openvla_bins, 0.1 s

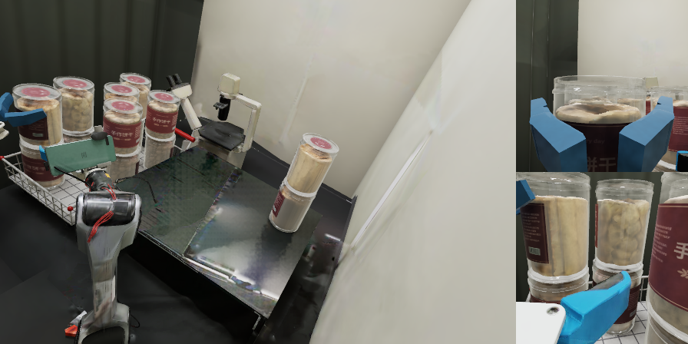R -565 -74 869, -71 -54 46, 64 -22 73, 120. L -653 -188 820, 47 -69 55, 88 43 -21, 119. Camera 800, 29 -81 -51

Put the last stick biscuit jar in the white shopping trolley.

136 130 127 128 131 131 254 129 126 125 131 127 129 255
